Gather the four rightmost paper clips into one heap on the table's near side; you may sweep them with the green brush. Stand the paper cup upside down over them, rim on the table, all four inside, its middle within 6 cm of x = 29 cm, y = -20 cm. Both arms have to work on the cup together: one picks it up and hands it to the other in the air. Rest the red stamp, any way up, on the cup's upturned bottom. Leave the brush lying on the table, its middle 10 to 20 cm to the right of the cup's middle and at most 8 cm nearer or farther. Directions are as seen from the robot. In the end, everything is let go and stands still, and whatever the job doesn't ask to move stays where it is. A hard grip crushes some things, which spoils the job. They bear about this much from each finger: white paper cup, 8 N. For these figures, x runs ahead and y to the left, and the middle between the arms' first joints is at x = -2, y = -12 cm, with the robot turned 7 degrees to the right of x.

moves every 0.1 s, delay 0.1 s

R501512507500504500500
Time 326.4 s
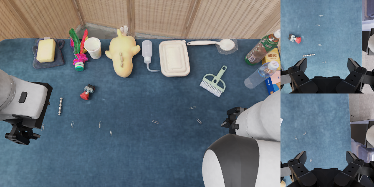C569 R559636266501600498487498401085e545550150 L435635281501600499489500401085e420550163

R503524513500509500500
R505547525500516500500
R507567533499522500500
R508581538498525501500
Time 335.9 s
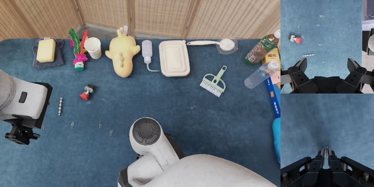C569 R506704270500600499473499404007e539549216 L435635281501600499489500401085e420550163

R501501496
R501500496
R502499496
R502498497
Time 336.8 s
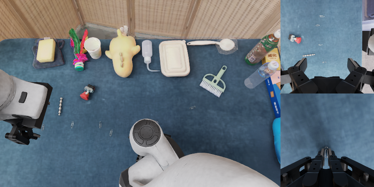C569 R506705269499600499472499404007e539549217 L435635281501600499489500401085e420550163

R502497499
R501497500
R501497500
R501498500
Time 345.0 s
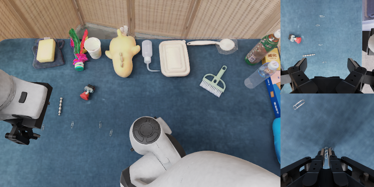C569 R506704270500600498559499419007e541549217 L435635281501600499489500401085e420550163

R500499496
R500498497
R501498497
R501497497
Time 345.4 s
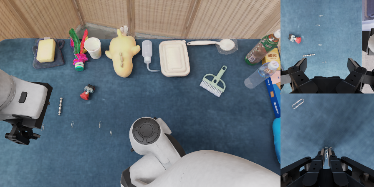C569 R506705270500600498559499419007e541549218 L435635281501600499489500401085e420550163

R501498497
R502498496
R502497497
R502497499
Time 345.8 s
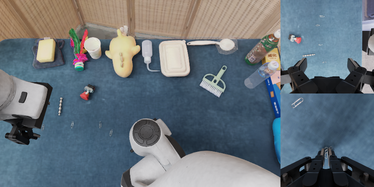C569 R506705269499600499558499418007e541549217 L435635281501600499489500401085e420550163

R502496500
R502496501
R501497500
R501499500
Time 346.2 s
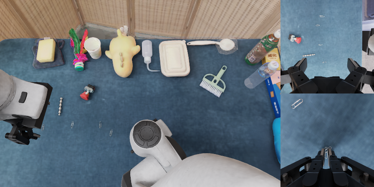C569 R506704269499600500558500418007e541549216 L435635281501600499489500401085e420550163

hold
hold
hold
hold
R499501500500500500521
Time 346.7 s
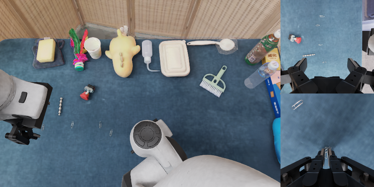C569 R506704269500600500558500418007e541548216 L435635281501600499489500401085e420550163

R499501500500500500521
R506488505500500500536
R512475511500499500527
R531475528500497499518
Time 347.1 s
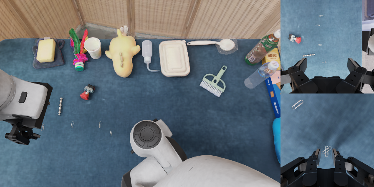C569 R506703269499600500557501418031e541548215 L435635281501600499489500401085e420550163

R548478542500495499509
R560486553499494499500
R564493558498493500500
R563498560497493500500
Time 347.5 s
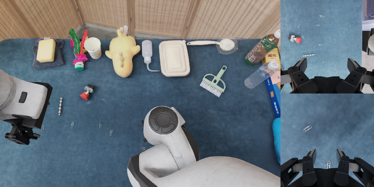C569 R519697280501600502560502420045e544546211 L435635281501600499489500401085e420550163

R560502561497492501500
R557505561496491501500
R557507562496491501500
R557508563496491501500
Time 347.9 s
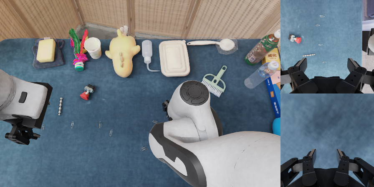C569 R538694297501600503564501424045e550548217 L435635281501600499489500401085e420550163

R558508564497491501500
R559508564497491501500
R560508565497491502500
R560507565497491502500
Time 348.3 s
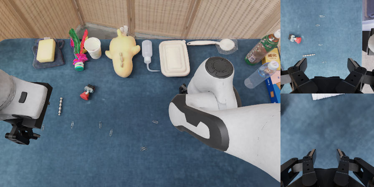C569 R555694313502600502569500428045e557553226 L435635281501600499489500401085e420550163

R560507566497491502500
R561507567497491501500
R561508567498491501500
R561508567498491502500
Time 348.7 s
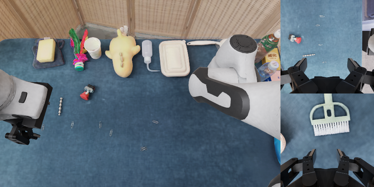C569 R575693332502600502575500433045e566562236 L435635281501600499489500401085e420550163

R561509567498491502500
R556511562498492502500
R552513558498493502500
R536521544498494502500
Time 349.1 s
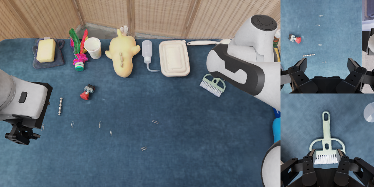C569 R590693346502600501578499438045e572571243 L435635281501600499489500401085e420550163

R523527531498496502500
R512524520498497502500
R506517512498497502500
R504509509499497501500
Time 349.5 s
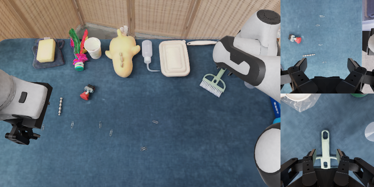C569 R596699353501600501579499439045e575580249 L435635281501600499489500401085e420550163

R503503507499497501500
R503500507
R502500506
R502501505
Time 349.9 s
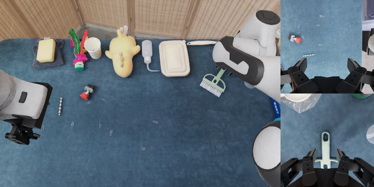C569 R597700354501600500580499440045e576582250 L435635281501600499489500401085e420550163

R501503504
R500503502
R500503501
hold
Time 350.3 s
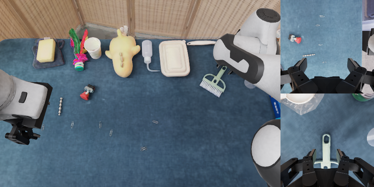C569 R597700356501600500581499441045e576584251 L435635281501600499489500401085e420550163

hold
R500498499
R500498499
R500498498
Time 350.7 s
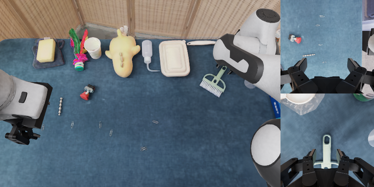C569 R597701356500600500581499441045e576584251 L435635281501600499489500401085e420550163

R500498498
R500498498
R500499498
R499499498
R499499498
R499499498
R499499498
R500499498
R500499498
R500499498
R498501496
R495504493500501500500
R495509493
R496513494
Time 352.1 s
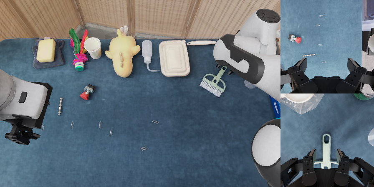C569 R597701355500600499581499442045e576584251 L435635281501600499489500401085e420550163

R497516497
R499518501
R500515504503502499500
R502512506503502499500
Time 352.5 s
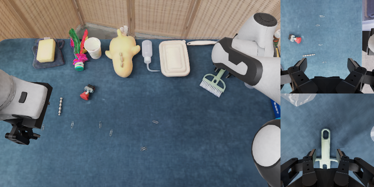C569 R595704352499600497581499442045e576584251 L435635281501600499489500401085e420550163

R502510507503502499500
R503508507503502499500
R503508507503502499460
R503508507503502499460
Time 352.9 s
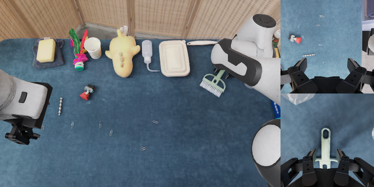C569 R595704352499600497581499442043e576584251 L435635281501600499489500401085e420550163

R502508506503502499460
R501506504502502499469
R500504503501501499478
R500503502500501499481
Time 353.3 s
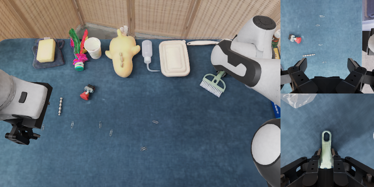C569 R596706353499600499581500441019e577585252 L435635281501600499489500401085e420550163

R500503502500501499481
R500503502500501499481
R500503502
R500503502
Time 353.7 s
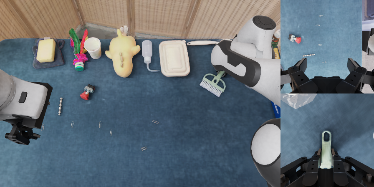C569 R596706353500600499580500440019e577585251 L435635281501600499489500401085e420550163

R500503502
R500503501
R497487496
R494471491
R480470468
R466470445
R454475424
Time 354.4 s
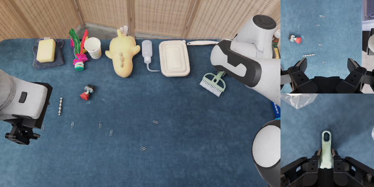C569 R594703352500600501580500440019e575582250 L435635281501600499489500401085e420550163

R448480411
R447483404499499500490
R449484402
R451484402
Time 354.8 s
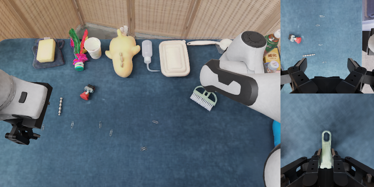C569 R581701333500600501580500440019e570567240 L435635281501600499489500401085e420550163

R452484403
R452484405
R453485406
R454485409
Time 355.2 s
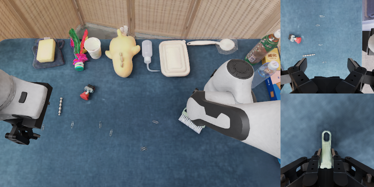C569 R566701309500600500581500441019e563556228 L435635281501600499489500401085e420550163

R456486412
R463489422500500499490
R469492432
R480499449
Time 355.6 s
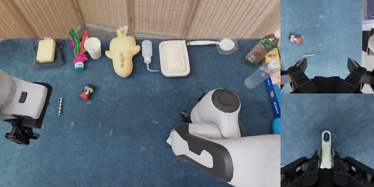C569 R553700287499600500581501441019e556549217 L435635281501600499489500401085e420550163

R488507464
R495513477
R499518486
R501515492
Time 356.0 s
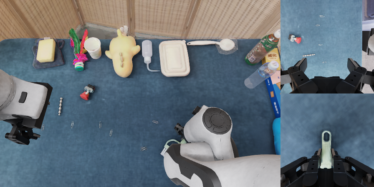C569 R548702277500600501581501441019e552547213 L435635281501600499489500401085e420550163

R501512494
R501507496
R501503497
R501501498
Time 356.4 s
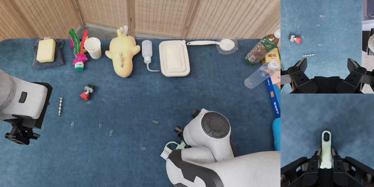C569 R548705276500600501581501441019e554548216 L435635281501600499489500401085e420550163

hold
hold
hold
hold
hold
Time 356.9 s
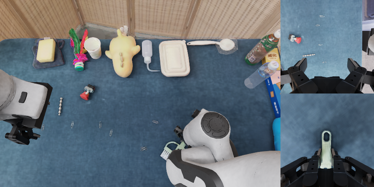C569 R548705276500600501581501441019e554548216 L435635281501600499489500401085e420550163

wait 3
R500500499499500500526
R500500499499500500526
R500500500499500500526
R500500500499500500517
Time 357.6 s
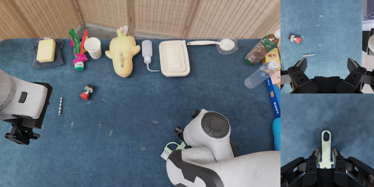C569 R548705275500600500581500441032e554548216 L435635281501600499489500401085e420550163

R500499501500500500509
hold
R500499502
hold
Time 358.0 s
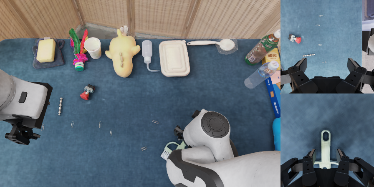C569 R549705275500600500581500441045e554548216 L435635281501600499489500401085e420550163

hold
hold
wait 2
R497490501
R495480503
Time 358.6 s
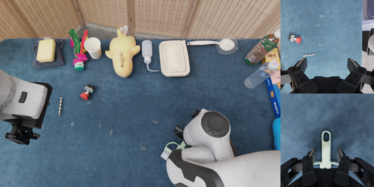C569 R548705276500600500581500441045e554548216 L435635281501600499489500401085e420550163

R490478507500510500500
R488478511500520499500
R484485514501529498500
R479491515500534499500
